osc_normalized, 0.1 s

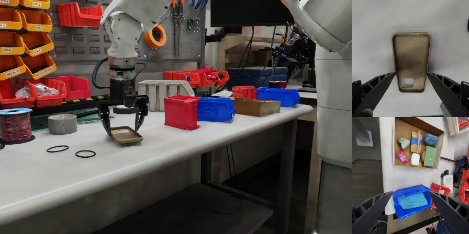R 336 -499 161, 34 0 -94, 94 -2 34, 82. L 524 276 25, 16 -9 -98, 44 90 -1, 72. Camera -127 840 239, 61 -76 -20, -78 -63 0

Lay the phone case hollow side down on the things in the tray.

[0.000, 0.000, 0.000, 0.000, 0.000, 0.000, -0.99, -0.003, 0.001, 0.085, -0.002, 0.004, 0.000, -0.40]
